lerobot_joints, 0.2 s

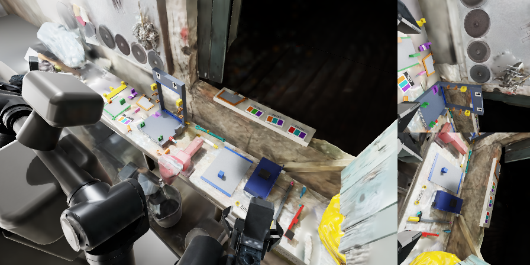R joints 25 -24 -65 -155 6 77 88, 259 -442 234, 78 27 -57, 35 -93 4, 107. L joints 43 12 73 -145 40 43 -60, 252 432 225, 88 -37 -28, -39 -92 0, 107. Camera 12 -461 824, 48 41 -77, 65 -76 0
{"right_j1.pos": 24.5, "right_j2.pos": -24.0, "right_j3.pos": -65.2, "right_j4.pos": -154.8, "right_j5.pos": 5.5, "right_j6.pos": 76.9, "right_j7.pos": 88.4, "right_grip.pos": 100, "left_j1.pos": 42.7, "left_j2.pos": 12.3, "left_j3.pos": 72.8, "left_j4.pos": -144.8, "left_j5.pos": 40.3, "left_j6.pos": 42.9, "left_j7.pos": -59.5, "left_grip.pos": 100}

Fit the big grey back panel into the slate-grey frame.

{"right_j1.pos": 24.5, "right_j2.pos": -24.0, "right_j3.pos": -65.2, "right_j4.pos": -154.8, "right_j5.pos": 5.5, "right_j6.pos": 76.9, "right_j7.pos": 88.4, "right_grip.pos": 100, "left_j1.pos": 42.3, "left_j2.pos": 12.3, "left_j3.pos": 72.1, "left_j4.pos": -144.9, "left_j5.pos": 40.4, "left_j6.pos": 42.9, "left_j7.pos": -59.4, "left_grip.pos": 100}
